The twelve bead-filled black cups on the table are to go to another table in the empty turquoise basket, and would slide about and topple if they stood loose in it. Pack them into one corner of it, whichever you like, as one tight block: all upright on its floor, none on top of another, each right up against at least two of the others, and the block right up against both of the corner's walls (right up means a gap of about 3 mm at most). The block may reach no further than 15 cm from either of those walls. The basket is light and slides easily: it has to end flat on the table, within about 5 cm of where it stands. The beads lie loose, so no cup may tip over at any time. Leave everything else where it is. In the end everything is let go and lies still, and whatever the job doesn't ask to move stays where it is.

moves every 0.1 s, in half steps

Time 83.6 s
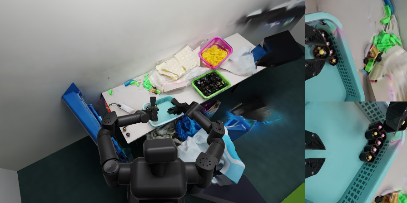C559 R539834425445579528545500589016e601748333 L505815426500574567600499501027e433741345

L534518509
L520524506
L520532508501502503490
L525536504
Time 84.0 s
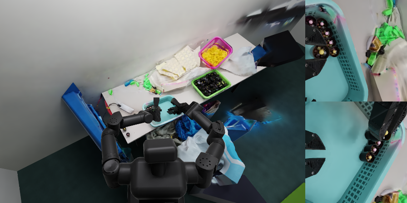C559 R539834425445579528545500589016e601748333 L511820428501574567600500499027e439743346

L512520502
L504518502
L504518502
L503522499
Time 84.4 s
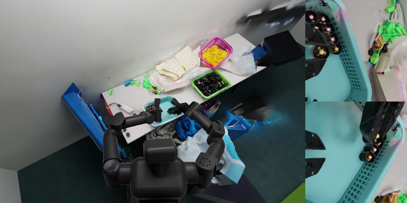C559 R539834425445579528545500589016e601748333 L512824428500574567600500499027e443745345

L503518499
L502514501
L504512502
L502512501
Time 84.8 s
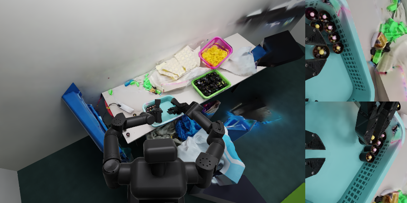C559 R539834425445579528545500589016e601748333 L512827428500574567600500499027e444747345

L502512501
L502510501
L502504501
hold
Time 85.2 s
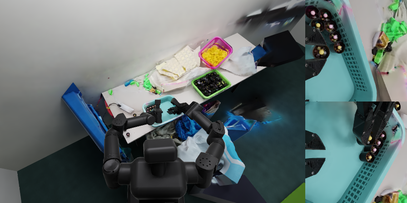C559 R539834425445579528545500589016e601748333 L513829428500574567600500499027e445748345

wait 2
L500518500
L500538500
L497546496
L497540496
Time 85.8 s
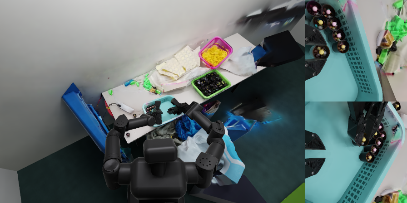C559 R539834425445579528545500589016e601748333 L513835429500574567600500499027e448750344

L498530499
L500524500
L500512500498500499514
L498504499498500499512
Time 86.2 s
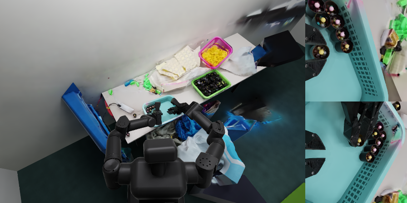C559 R539834425445579528545500589016e601748333 L513839429501574567600500499028e449752343

L499498497500500500509
L497496496
L497470494
L496446491
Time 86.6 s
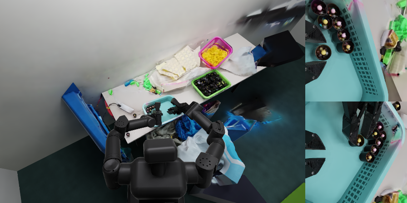C559 R539834425445579528545500589016e601748333 L513835427500574567600501499037e447751343

L500426496e463480506
L499422497499498497500e468480506
L497434501
L482448491499494497500
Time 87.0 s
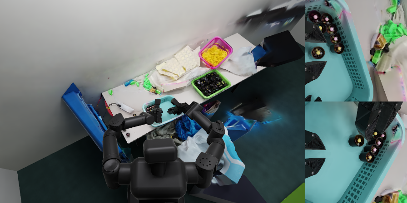C559 R539834425445579528545500589016e601748333 L512822426500575567600500501037e440747344

L464454479496490498500
L447466472496488498500
L443474470496486498500
L440488464495486497500
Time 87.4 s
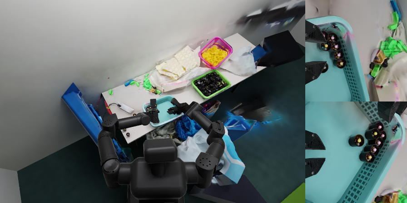C559 R539834425445579528545500589016e601748333 L501816420494576564600499510037e431745342

L443494463495486497500
R479508498 L438500463495484497500
R456516493 L441500462495484497500
R438522490 L439500461495482497500
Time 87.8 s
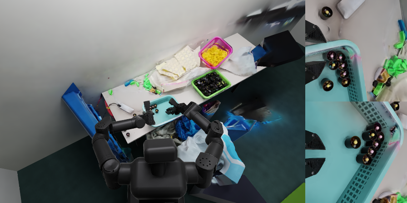C559 R534836425445579528545500589016e598749334 L489816413488578561598498521037e421746338

R434526488 L441500462495482497500e461488484
R439524495 L441502462495482497500e461484484
R446522499 L437500465494482499500
R459518505 L438500463494482499500
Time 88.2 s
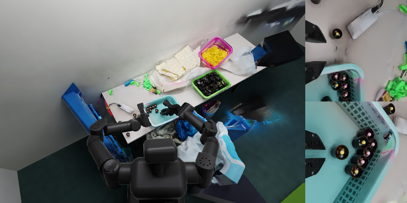C559 R522839425445579528545500589016e591752336 L477816406482581556594498534037e413744334

R467516507 L439500461494482499500
R475510509 L439500461495482497500
R477504510 L438500463495482497500e463478481
R477500513 L438502463494482499500e465474481
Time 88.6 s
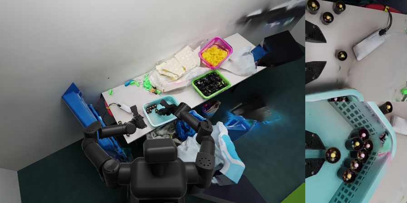C559 R517841426445579527545500589016e585753338 L466816399477583551589498545037e407743330

R476500515 L439498466496484500500
R475500514 L438500463495484497500
R476498512 L437504460495484497500
R480498512 L439510461494484499500e467478473
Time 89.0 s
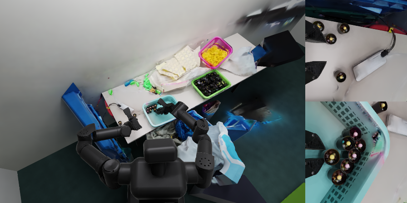C559 R511841429445579527545501589016e579753339 L452817391472585544583498556037e399740324

R483500511 L441516462496486500500e470478475
R492500507 L464508479498494499500
L471514482498494499500
L471520482498494499500
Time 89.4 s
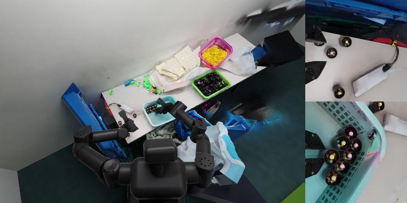C559 R509841430445579527545500589016e576752340 L444820386470586541579499561037e395737320

L466526478497494501500
L480516487e494488499
L490516493e501488507
L495516497
